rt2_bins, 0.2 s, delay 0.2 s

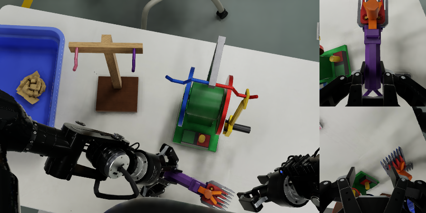R 267 -144 126, 5 37 -93, -76 61 20, 68. L 258 39 85, 17 -53 -83, -93 20 -31, 29. Camera 78 32 1034, 35 9 -93, 25 -97 0

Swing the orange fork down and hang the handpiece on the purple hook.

0 132 120 124 133 141 80 54 130 143 135 136 98 108 255
